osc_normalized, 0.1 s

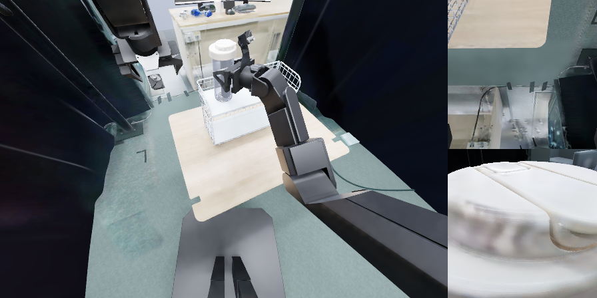R 662 28 311, 65 75 -13, 75 -66 0, 67. L 596 218 336, 39 16 -91, -37 93 1, 99. Base. Camera 218 24 544, 50 0 -86, 0 -100 0

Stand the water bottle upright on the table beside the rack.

[-0.016, -0.001, 0.040, -0.009, 0.013, 0.005, -0.05, 0.000, 0.000, 0.000, 0.000, 0.000, 0.000, -0.98, 0.000, 0.000, 0.000]
